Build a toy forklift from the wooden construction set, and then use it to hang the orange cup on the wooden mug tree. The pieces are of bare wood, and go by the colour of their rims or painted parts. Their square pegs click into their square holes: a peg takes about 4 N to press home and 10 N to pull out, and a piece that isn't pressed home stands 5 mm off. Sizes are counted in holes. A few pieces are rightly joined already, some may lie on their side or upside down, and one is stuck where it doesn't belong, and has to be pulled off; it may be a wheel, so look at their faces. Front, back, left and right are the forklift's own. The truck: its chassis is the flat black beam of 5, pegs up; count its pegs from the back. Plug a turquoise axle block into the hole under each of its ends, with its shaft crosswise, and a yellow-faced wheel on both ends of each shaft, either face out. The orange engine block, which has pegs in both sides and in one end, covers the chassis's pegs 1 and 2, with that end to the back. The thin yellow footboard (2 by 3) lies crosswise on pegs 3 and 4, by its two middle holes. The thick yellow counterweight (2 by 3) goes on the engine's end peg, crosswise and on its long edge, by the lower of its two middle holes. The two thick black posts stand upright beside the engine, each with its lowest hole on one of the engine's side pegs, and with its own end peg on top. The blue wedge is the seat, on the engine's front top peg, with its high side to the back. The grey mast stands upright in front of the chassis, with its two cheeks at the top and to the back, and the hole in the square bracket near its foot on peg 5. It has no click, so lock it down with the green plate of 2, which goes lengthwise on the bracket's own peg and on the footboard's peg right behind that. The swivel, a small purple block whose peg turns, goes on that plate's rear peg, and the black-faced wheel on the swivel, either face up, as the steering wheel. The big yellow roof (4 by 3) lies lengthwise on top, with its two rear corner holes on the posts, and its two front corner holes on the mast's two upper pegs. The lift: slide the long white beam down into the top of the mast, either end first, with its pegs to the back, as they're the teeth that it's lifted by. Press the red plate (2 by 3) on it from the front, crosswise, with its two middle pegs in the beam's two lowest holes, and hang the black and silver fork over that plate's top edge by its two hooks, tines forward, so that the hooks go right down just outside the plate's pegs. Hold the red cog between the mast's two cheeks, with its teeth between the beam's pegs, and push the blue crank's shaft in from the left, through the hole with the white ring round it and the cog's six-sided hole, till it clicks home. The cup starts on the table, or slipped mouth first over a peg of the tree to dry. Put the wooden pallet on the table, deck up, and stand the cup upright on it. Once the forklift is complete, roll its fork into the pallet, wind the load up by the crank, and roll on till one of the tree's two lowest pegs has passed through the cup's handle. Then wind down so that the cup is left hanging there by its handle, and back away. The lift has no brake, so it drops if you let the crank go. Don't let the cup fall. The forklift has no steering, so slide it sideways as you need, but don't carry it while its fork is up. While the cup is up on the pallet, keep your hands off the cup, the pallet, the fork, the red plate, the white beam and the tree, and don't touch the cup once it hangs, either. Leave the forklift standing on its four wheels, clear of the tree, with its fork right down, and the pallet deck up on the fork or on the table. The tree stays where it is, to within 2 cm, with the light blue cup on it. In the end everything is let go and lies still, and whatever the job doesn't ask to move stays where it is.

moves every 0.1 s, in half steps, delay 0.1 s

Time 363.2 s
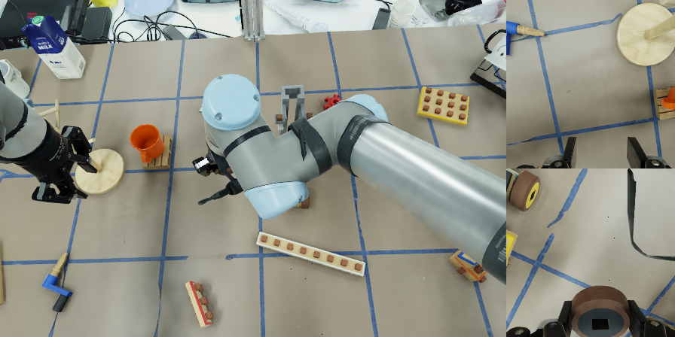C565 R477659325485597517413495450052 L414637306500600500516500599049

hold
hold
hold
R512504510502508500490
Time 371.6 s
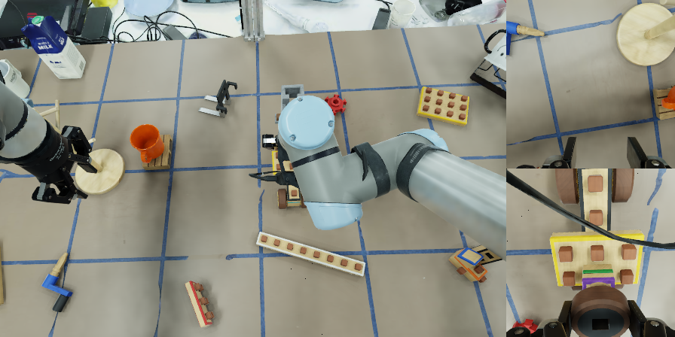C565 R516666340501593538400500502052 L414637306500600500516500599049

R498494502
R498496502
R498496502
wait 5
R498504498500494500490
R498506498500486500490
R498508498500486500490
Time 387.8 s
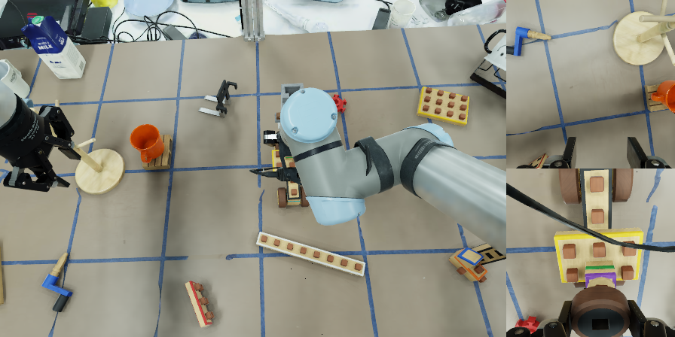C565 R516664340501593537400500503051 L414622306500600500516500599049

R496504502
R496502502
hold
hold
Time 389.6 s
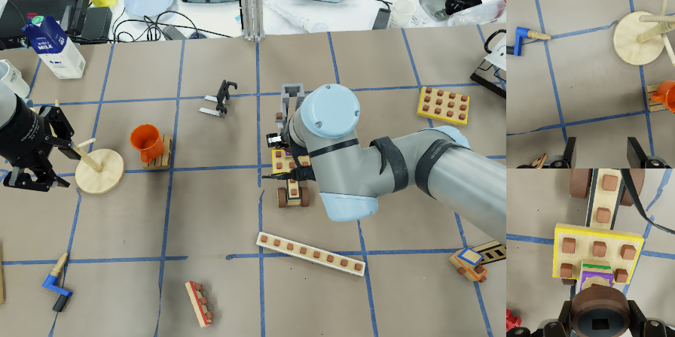C565 R515664341489593535402495482051 L414622306500600500516500599049

hold
hold
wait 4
R500500502500514498490
R500500502502528494490
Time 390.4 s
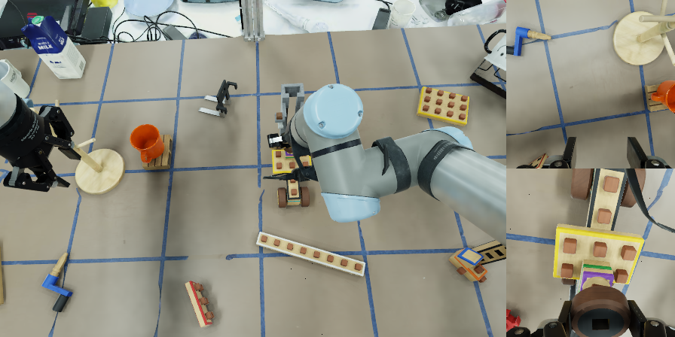C565 R516664341489593536402495482051 L414622306500600500516500599049

R500502502502540492490
R500504502502548490490
R500504502502538492490
R498504500500526494490
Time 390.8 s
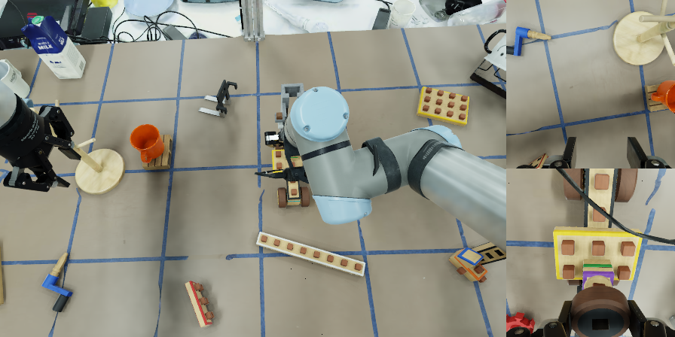C565 R516664341497593537400498496051 L414622306500600500516500599049

R498504500500516496490
R498502500500508498490
hold
hold
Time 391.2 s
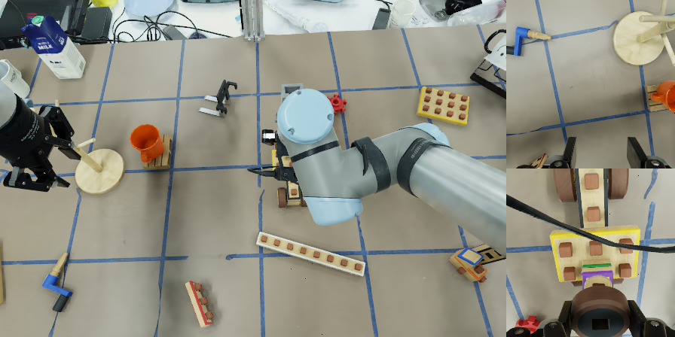C565 R516664341502593538400500505051 L414622306500600500516500599049

hold
hold
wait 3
R500504500500488502490
R502506498500476504490
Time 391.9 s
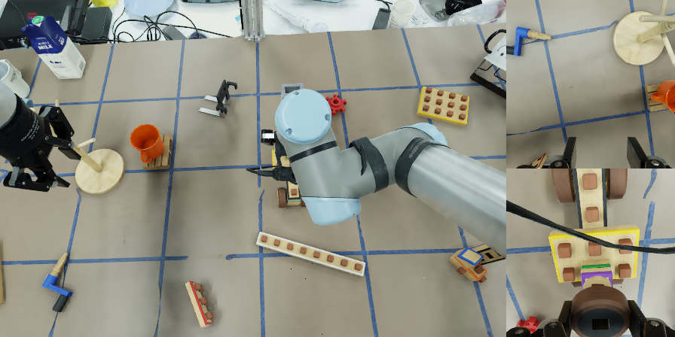C565 R516664341502593538400500506051 L414622306500600500516500599049

R502508498500478504490
R502508498500482504490
R502506500502490502490
R502506500
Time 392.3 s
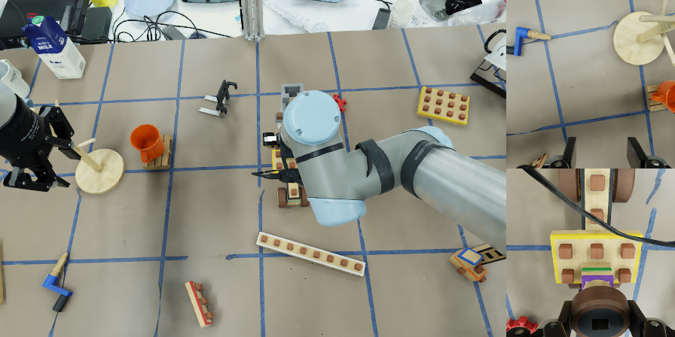C565 R516665341498593537400499497051 L414622306500600500516500599049

R502506500
R502508500
R502510500
R502510500
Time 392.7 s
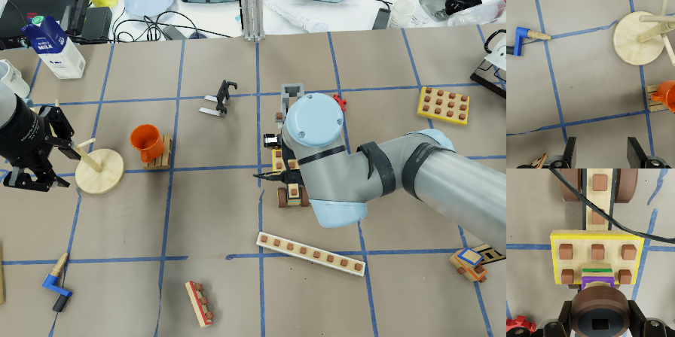C565 R516666341497592538400498496051 L414622306500600500516500599049

R502512498
R502514498
R502514496
R500500500500500500490
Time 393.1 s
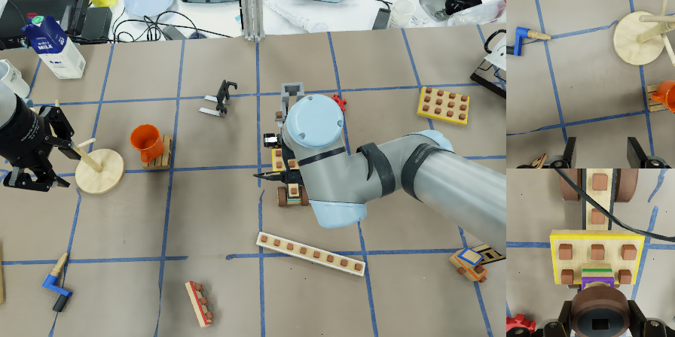C565 R516666341497592539400498496051 L414622306500600500516500599049

R500500500
hold
hold
R500496500
R500492500
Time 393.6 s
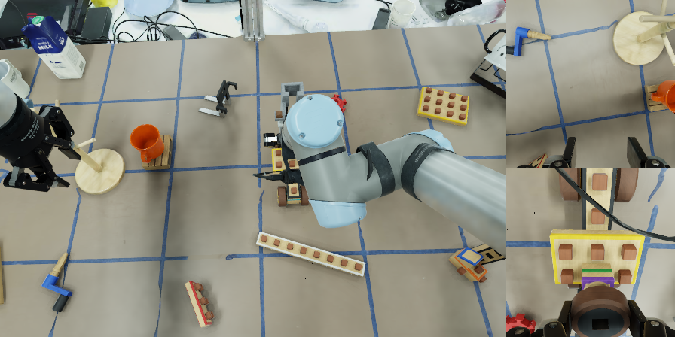C565 R516666342497592539400498496051 L414622306500600500516500599049

R500492500
R500494500
R500494500
R500494500
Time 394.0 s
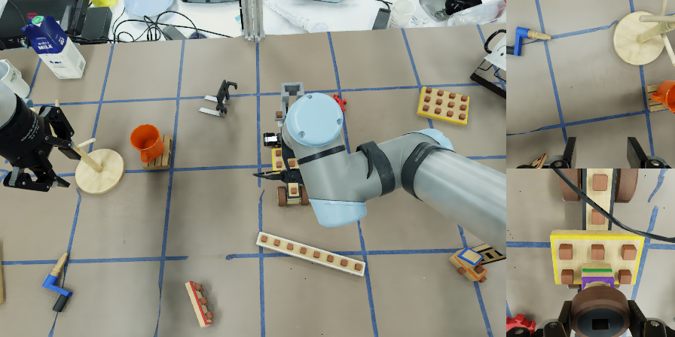C565 R516666341497592539400498496051 L414622306500600500516500599049

R500496500
hold
hold
hold
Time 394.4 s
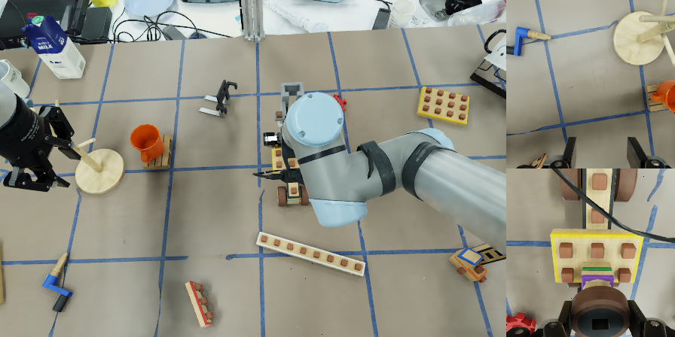C565 R516665341497592539400498496051 L414622306500600500516500599049

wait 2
R502500498498516500490
R506500498498532498490
R506502498498530498490
R504506498498524498490
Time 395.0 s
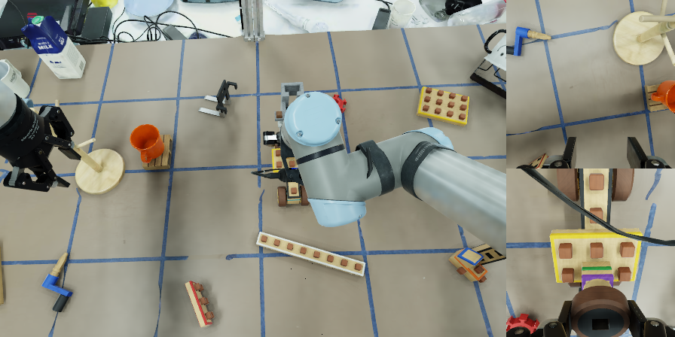C565 R516665341499592539400498501051 L414622306500600500516500599049

R502510498498514500490
R502512498498508500490
R500512500
R500512500
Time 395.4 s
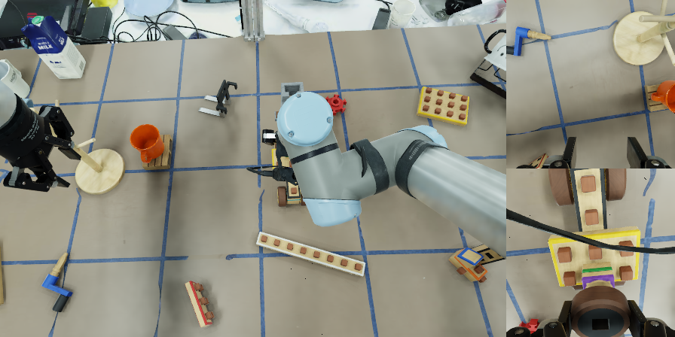C565 R516665341502592538400498509051 L414622306500600500516500599049

R500512500
R500512500
R500512500
R500514500
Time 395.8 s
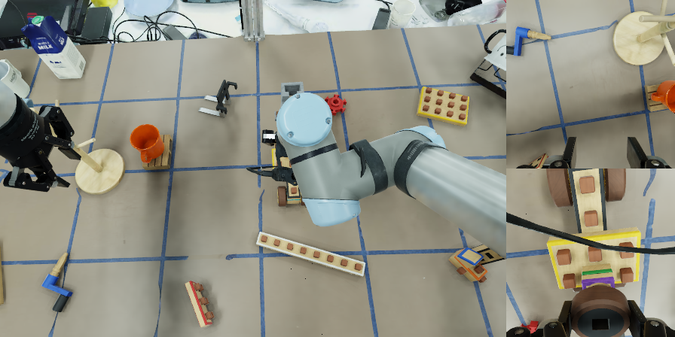C565 R516666341502592538400498509051 L414622306500600500516500599049

R502514498
R502512498
R502512498
R502512498
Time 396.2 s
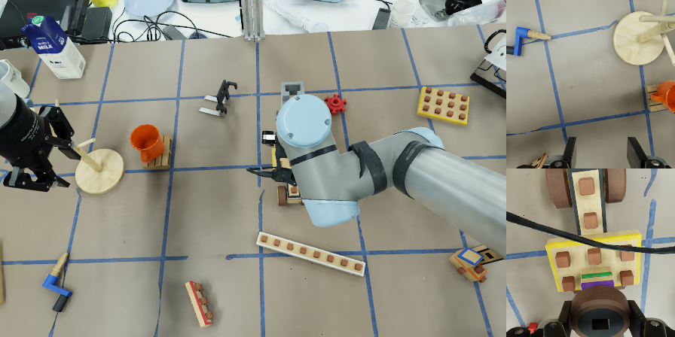C565 R516667341502592538400498509051 L414622306500600500516500599049

R502512500
R502512500
R500512498
R502512498
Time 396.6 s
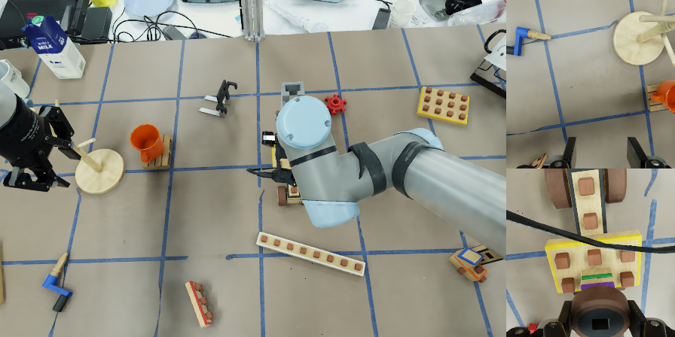C565 R516668341502592538400498509051 L414622306500600500516500599049

R502514498
R502512498
R502514498
R502514498
